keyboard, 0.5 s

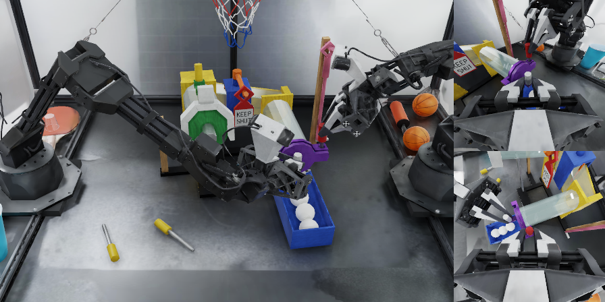R 203 552 837, -65 75 14, 21 1 98, 19. L 142 594 775, 63 30 71, 74 2 -67, 17. Camera 729, 0 59 81, 100 0 0

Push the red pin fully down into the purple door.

R> f11 x19 L> x17
